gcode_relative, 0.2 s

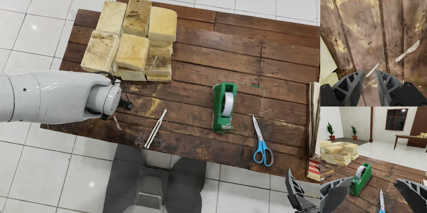R 260 -396 254, 88 39 -26, 41 -91 3, 79. L 388 204 67, 17 10 -98, -98 15 -15, 17. Camera 247 -2 763, 22 4 -98, 19 -98 0

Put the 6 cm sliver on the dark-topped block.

T2 G91 G1 X2.6 Y9.0 Z-3.1 A1.2 B3.7 C-15.9 S18.0
